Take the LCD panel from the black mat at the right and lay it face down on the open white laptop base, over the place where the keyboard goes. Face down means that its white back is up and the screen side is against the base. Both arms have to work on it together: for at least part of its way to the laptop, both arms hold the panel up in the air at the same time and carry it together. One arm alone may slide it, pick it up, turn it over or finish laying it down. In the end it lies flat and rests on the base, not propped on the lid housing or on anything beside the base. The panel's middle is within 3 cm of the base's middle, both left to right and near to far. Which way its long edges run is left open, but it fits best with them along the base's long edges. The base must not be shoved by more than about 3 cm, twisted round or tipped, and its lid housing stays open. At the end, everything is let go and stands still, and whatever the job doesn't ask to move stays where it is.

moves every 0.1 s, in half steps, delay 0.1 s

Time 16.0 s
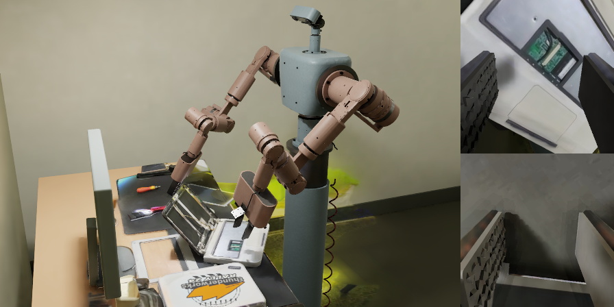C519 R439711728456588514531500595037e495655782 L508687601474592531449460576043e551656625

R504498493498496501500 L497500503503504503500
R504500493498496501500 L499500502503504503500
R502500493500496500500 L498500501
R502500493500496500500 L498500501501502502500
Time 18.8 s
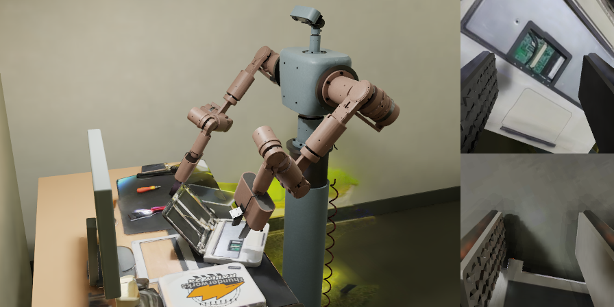C519 R441711724454588507520502598037e493654785 L506687603471588537459453578043e553657621

R498502507
R499500504
R500500506
R500502506
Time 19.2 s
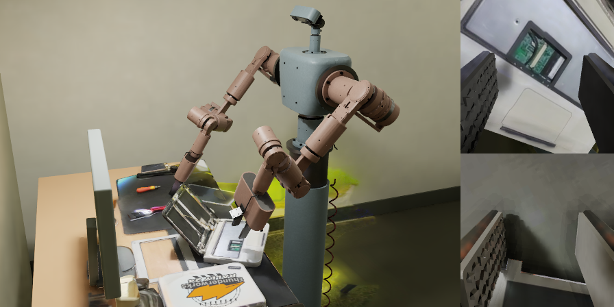C519 R441711725454588507520503598037e493655786 L506687603471588537459453578043e553657621

R498502507
R498502509
R498500509
R500502508
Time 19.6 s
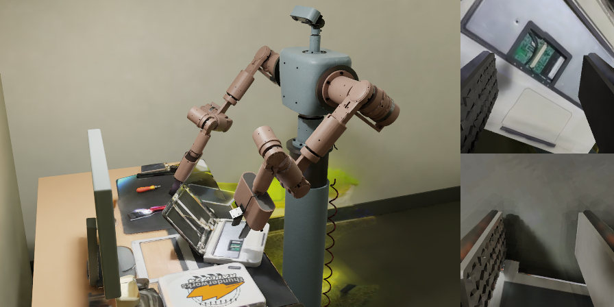C519 R441711726454588507520503598037e492655787 L506687603471588537459453578043e553657621

R500502506
R500500506
R500502508
R500502506
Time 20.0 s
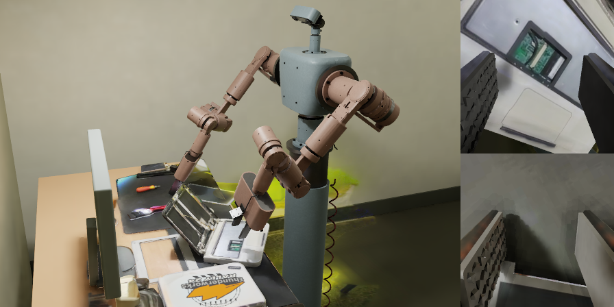C519 R441711727454588507520503598037e492655788 L506687603471588537459453578043e553657621

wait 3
R500500500
hold
R501498502
R501496502
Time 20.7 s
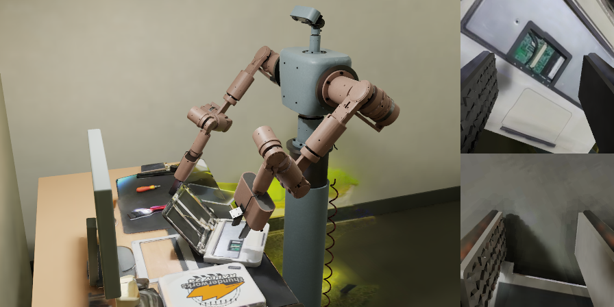C519 R441711727454588507520502598037e492655788 L506687603471588537459453578043e553657621

hold
hold
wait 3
R508500500 L493500506506508507500
R517498501502500499500 L491500511510514512500
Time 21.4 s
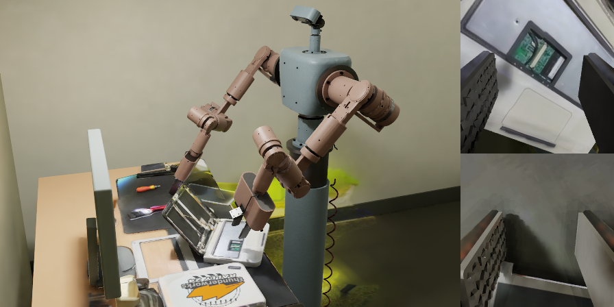C519 R441711728454588508520502598037e492655788 L506687603471588538460452578043e553657621

R520498496502498499500 L492500507507512510500
R518500490500496500500 L495502504504508507500
R517500489 L497502503504506505500
R516500491500496500500 L497500505504504505500
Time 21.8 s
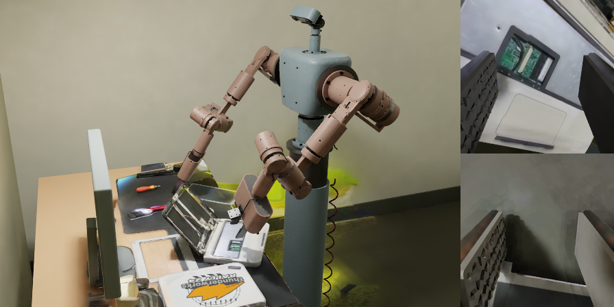C519 R444711727454588508519501598037e493656787 L504688605469584545469447579043e554658620

R514500490 L497500503503504503500
R512500492500496500500 L497500503503504503500e512506484
R512500492 Le514508483
R510500493 L500502500501504502500
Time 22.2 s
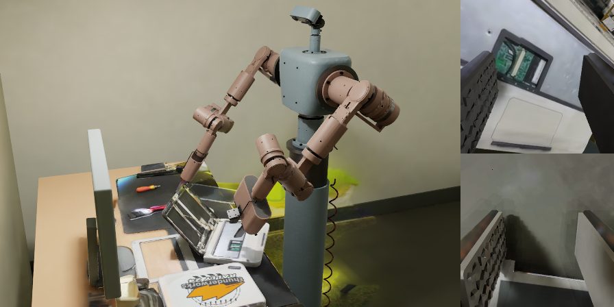C519 R447711726454588507517501599037e494656787 L504688606468582548473444578043e555658618

R508500493500498500500 L499500502502504501500
R508500493 L499500502503504503500
R507502494500498500500 L498500501
R507500494 L498500501501502502500
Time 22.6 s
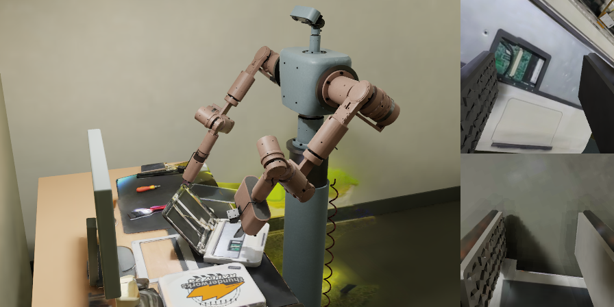C519 R448711725454588507516501599037e495656786 L503688606468581549476442578043e557659617

R507500496 L499500502
R507500496500498500500 L499500502501502502500e511506488
R505500494 Le512506486
R505500494 L500502500501504502500
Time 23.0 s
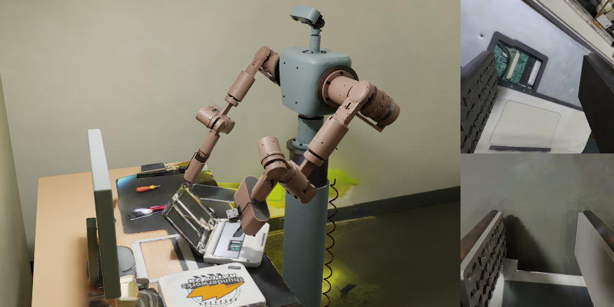C519 R450711724453588506515501599037e495657786 L503688606467580550478442578043e557659616

R505500496500498500500
R505500496
R503502497 L499500502502502501500
R503502497e492496502
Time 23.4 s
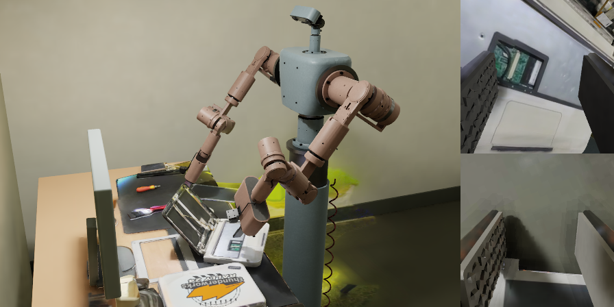C519 R450711723453588506514501599037e495656785 L503688606467580551479441578043e558660615

R505500496500498500500e492494502 L498500501501502502500
R505500496 L498500501501502502500e511506488
R503500497 L499500502502502501500e512506486
R505500496
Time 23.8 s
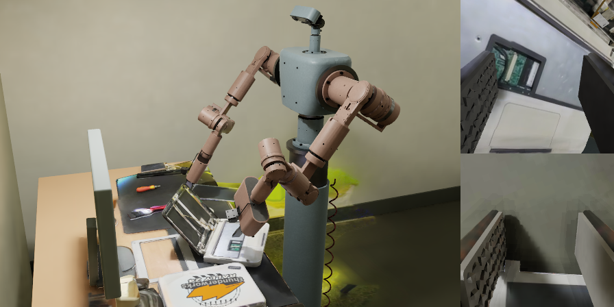C519 R452711722454588506513500599037e495656785 L503688607467579552480440578043e559660614

R505498494500498500500 L498500501501502502500
R501500498
hold
hold
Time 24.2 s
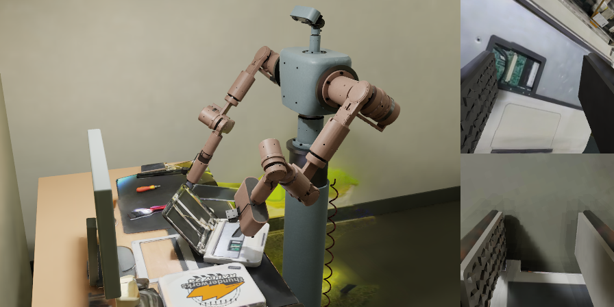C519 R452711722454588506512500599037e495656785 L502688607467578552481440578043e560660614

hold
hold
hold
R498468499499498498469
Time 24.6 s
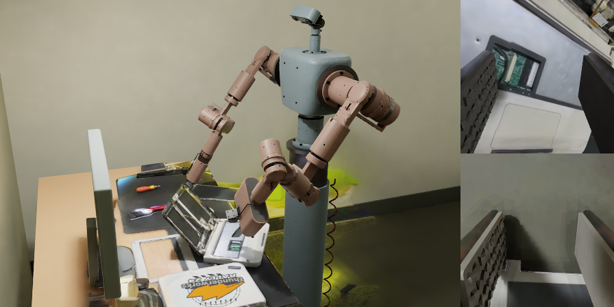C519 R452711722454588506512500599037e495656785 L502688607467578553482440578043e560660613

R493438498499498498469
R502452493497498497490
R516478491499496496500
R524490489501496496500
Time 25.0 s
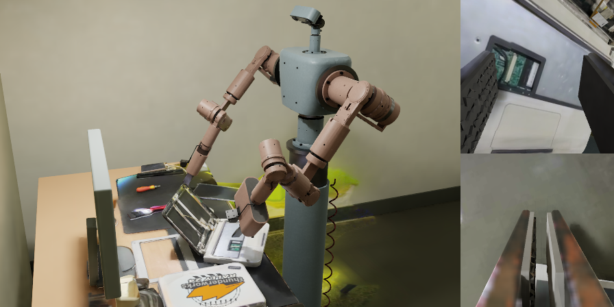C519 R453703721455589504510501599005e492653783 L502688607467578553482440578043e560660613

R526490488499496496500
R526490488498496494500
R526492490500496494500
R526492490501496496500
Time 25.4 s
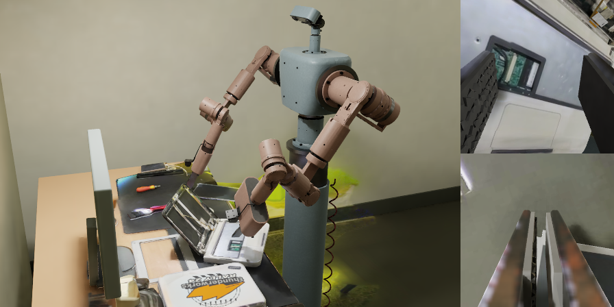C519 R458702720458591503507500600004e493653782 L502688607467578553482440578043e560660613

R522492491499496496500
R522494491
R526496490499496496500
R528496488501496496500e495490491
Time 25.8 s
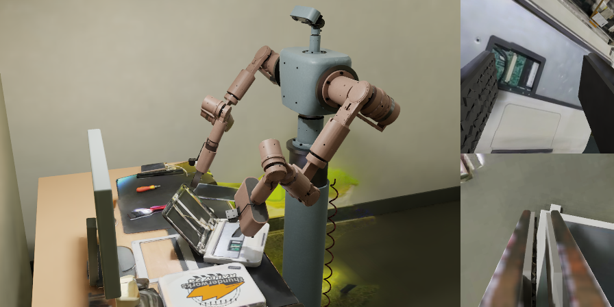C519 R463700717461592501505500600004e494652780 L502688607467578553482440578043e560660613

R528496490501496496500e495488491
R526494488501496496500
R526496490501496496500
R526496488499496496500
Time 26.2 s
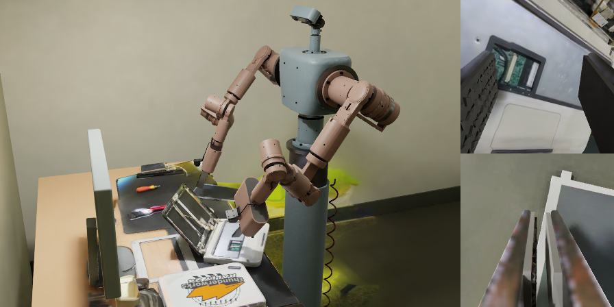C519 R469700716464593501502500600004e494651778 L502688607467578553482440578043e560660613

R522498491499496496500
R524500491501496496500
R526502490
R528504488501496496500
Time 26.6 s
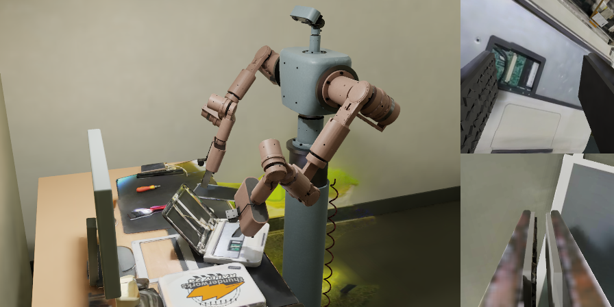C519 R474699713467594500499500600004e495651776 L502688607467578553482440578043e560660613

R528504490501496496500e500492492
R526504490501496496500e497490490
R526502490
R526502488501496498500
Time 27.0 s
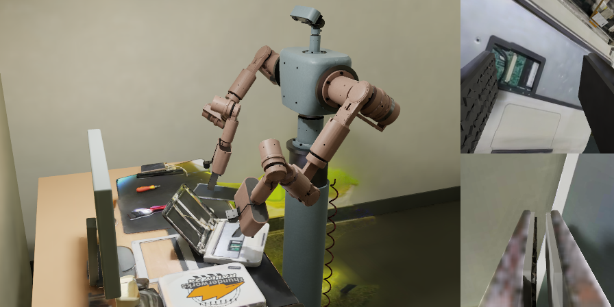C519 R480700711470595500496499600004e497651774 L502688607467578553482440578043e560660613

R524504489
R524504491501498496500
R526504490501496496500
R526504490501496498500e499490490
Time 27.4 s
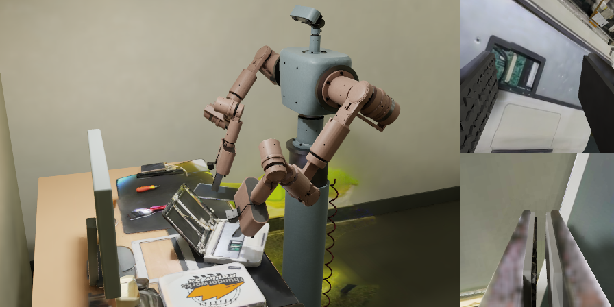C519 R485701709472596500494499600004e498650772 L502688607467578553482440578043e560660613

R528504490501496496500e498490488
R526502488501496496500
R526502488501496498500
R528502488501496498500
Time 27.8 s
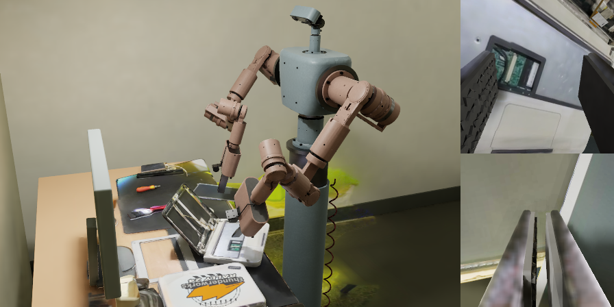C519 R490702708475597500492498600004e499649770 L502688607467578553482440578043e560660613

R524502491501498496500
R524504491501498496500
R526504490501496498500e501490489
R528504490501496498500e498488488
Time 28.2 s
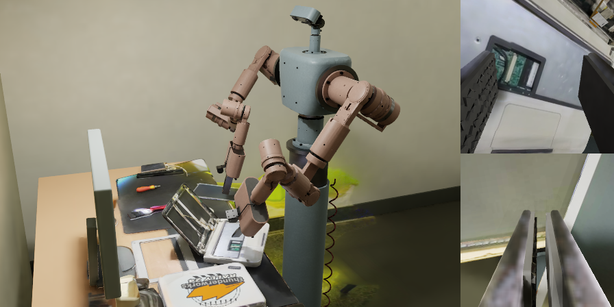C519 R496703705477597501489497599004e501649768 L502688607467578553482440578043e560660613

R526504490503496495500
R526502488501496496500
R528502488501496498500
R528502488501496496500
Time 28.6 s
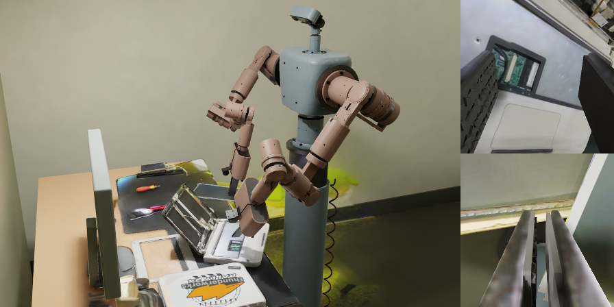C519 R501703703480598501486496599004e503648765 L502688607467578553482440578043e560660613

R524502489
R524506491501496498500
R526508490501496496500e502492491
R526508490501496496500e502490491
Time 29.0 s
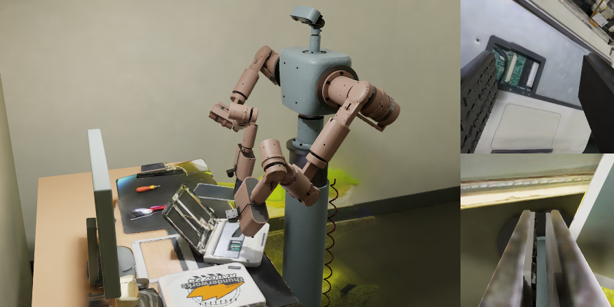C519 R507704701483598501483496598004e505647763 L502688607467578553482440578043e560660613

R524508491501496498500
R526508488501496498500
R528510488501496496500
R524508491501496496500
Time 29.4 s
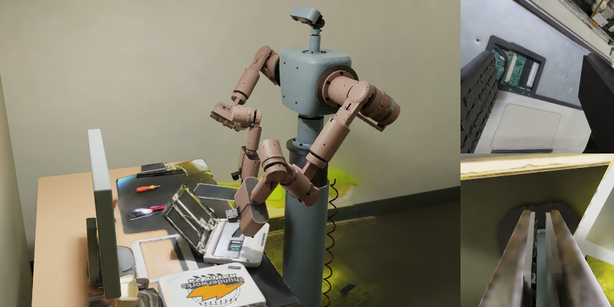C519 R512706699485599502480495598004e506646761 L502688607467578553482440578043e560660613

R509514495e465462494
R499524498504498499500e480480497
R496528499
R500528500501500498500
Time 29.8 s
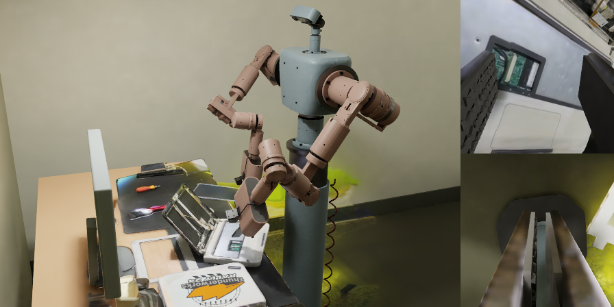C519 R515710698488599503479495598004e502641761 L502688607467578553482440578043e560660613

R502528499501498498500
R502520512503496497500
R501512523503496497500
R498508528504496499500
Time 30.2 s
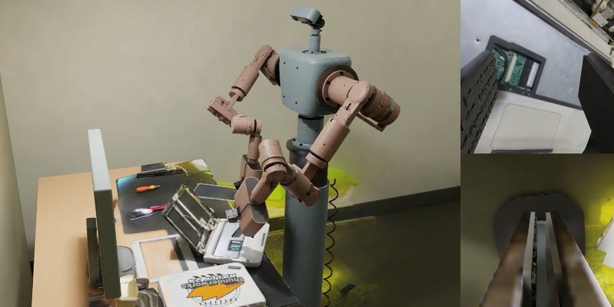C519 R515715699489599503477494597004e502642761 L502688607467578553482440578043e560660613

R498508528504496499500
R502506527504494499500
R506502527504494499500
R508500527504494501500
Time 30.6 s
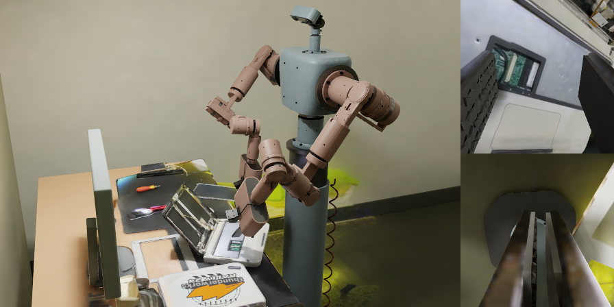C519 R515716704490599506473492596004e500644765 L502688607467578553482440578043e560660613

R507500529504494501500
R506500527504494501500
R504502526504494501500
R504502528504494501500
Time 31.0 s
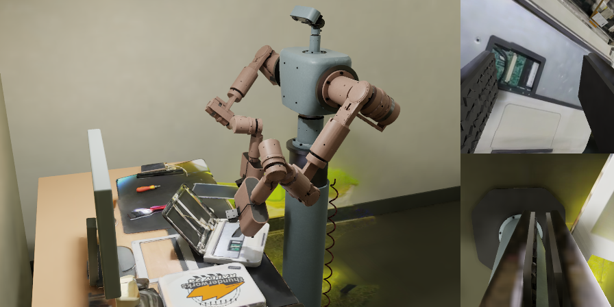C519 R516716710489599508468489594004e499645767 L502688607467578553482440578043e560660613

R504500528504494501500
R504500528504492501500
R504500526504494501500e503514512
R502500527504494501500e504516513
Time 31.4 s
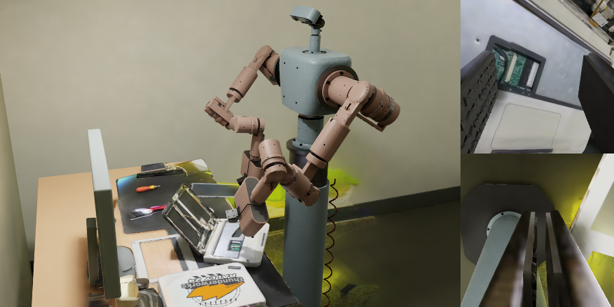C519 R517716715488599511464486592004e498646768 L502688607467578553482440578043e560660613

R502502529504494501500
R502502529502496501500
R502500529502496501500
R500500527504494501500
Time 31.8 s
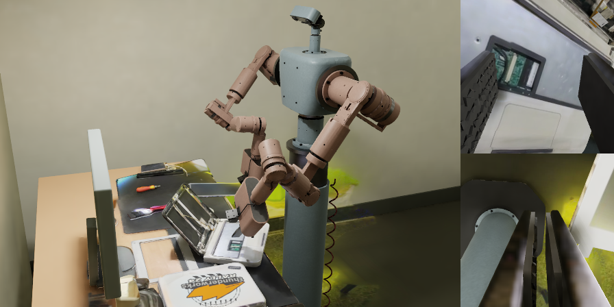C519 R518716722487598513460483590004e498649771 L502688607467578553482440578043e560660613

R500500527504494501500
R499500525504496501500
R497500524502496501500
R498502521502496501500
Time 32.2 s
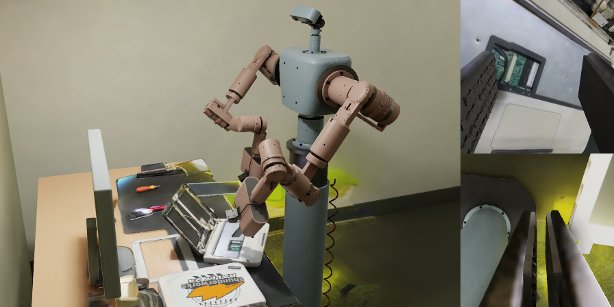C519 R518716727486598515457480588004e496649774 L502688607467578553482440578043e560660613

R498502521502496501500
R499500519502496499500
R498500515
R498500513502498501500
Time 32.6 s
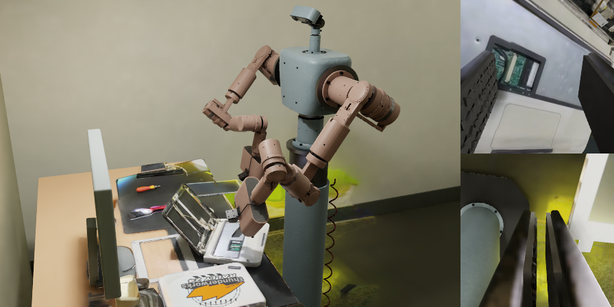C519 R518716731485598516455479587004e495650776 L502688607467578553482440578043e560660613

R498500513
R499500511502498499500
R497500511
R497500511501498502500e505510509
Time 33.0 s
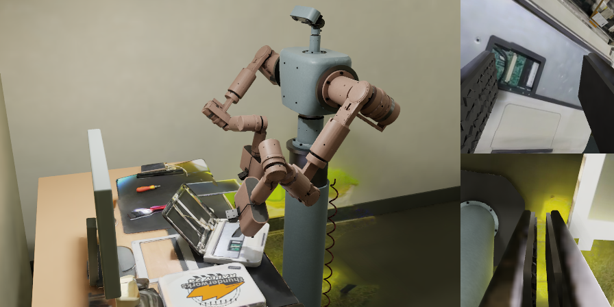C519 R517716733485597517453477586004e495650777 L502688607467578553482440578043e560660613

R498500509e506510507
R500502508502498499500
R498500507
R497500505
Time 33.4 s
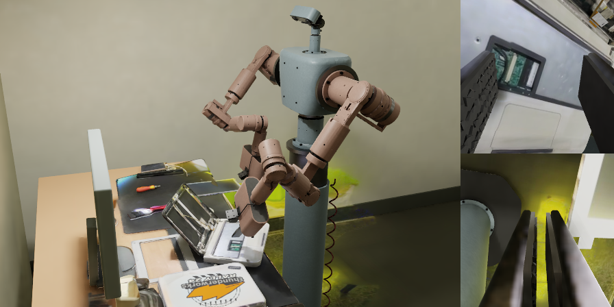C519 R517716735484597518452476584004e495652778 L502688607467578553482440578043e560660613

R499500504
R500500506
R500500506501498502500
R499500504
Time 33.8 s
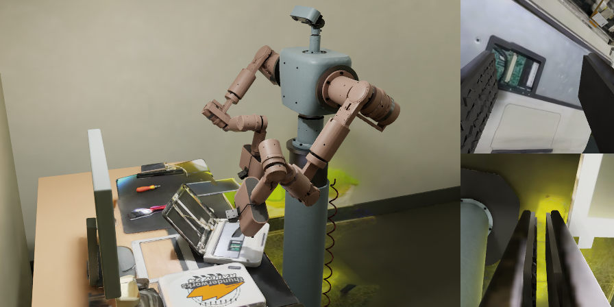C519 R517716737484597518451476584004e495652779 L502688607467578553482440578043e560660613

R499500504
R499500504
R499500504
R497500505502498499500
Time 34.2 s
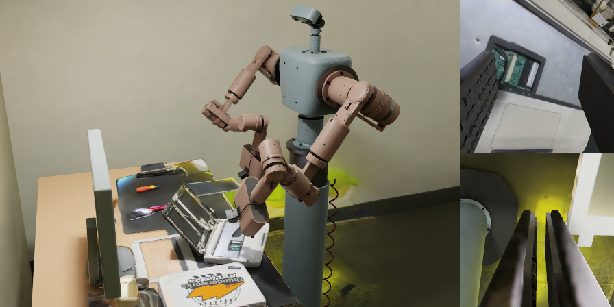C519 R517716737483597518451476584004e494652779 L502688607467578553482440578043e560660613

R497500505
R499500504
R500500506
hold
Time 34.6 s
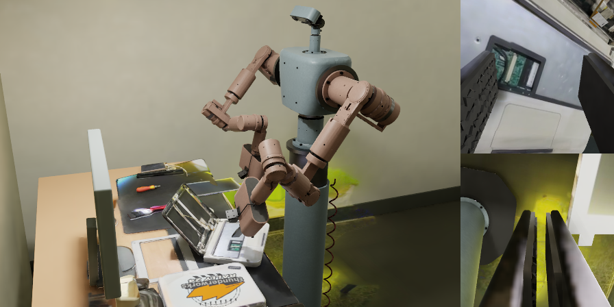C519 R517716738483597519450475583004e494652780 L502688607467578553482440578043e560660613

hold
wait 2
R494470485499498504500
R487438470498496509500
R479454473497496509537
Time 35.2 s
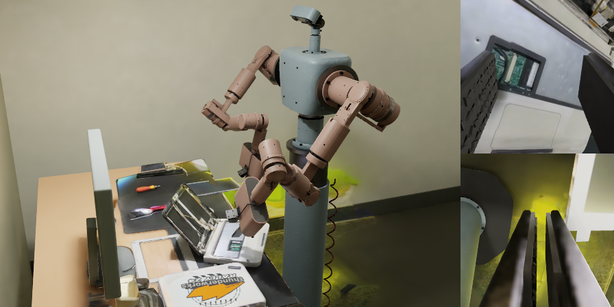C519 R516712738481596519450474583004e494651779 L502688607467578553482440578043e560660613

R474480483497496509537
R472492492496496507514
R471492492496496507500
R471494492498496509500
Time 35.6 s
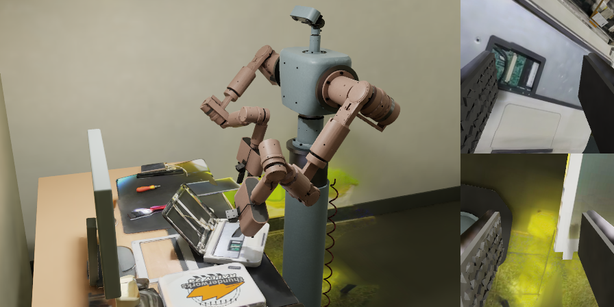C519 R511707735475596516449473582040e492647775 L502688607467578553482440578043e560660613

R471494492498498509500
R471494492498498507500
R479494494497498505500
R478496496498498507500
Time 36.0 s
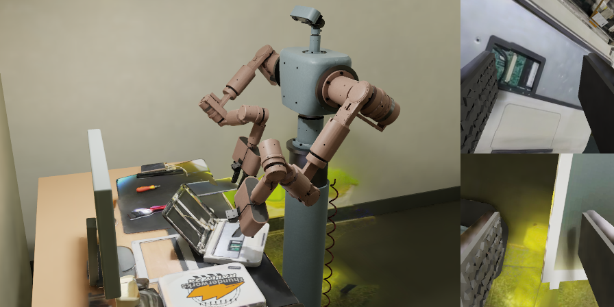C519 R506706733470594514449471581040e490644775 L502688607467578553482440578043e560660613

R473496493498496507500
R471496494498496507500
R471496494498498507500
R471496494498496507500
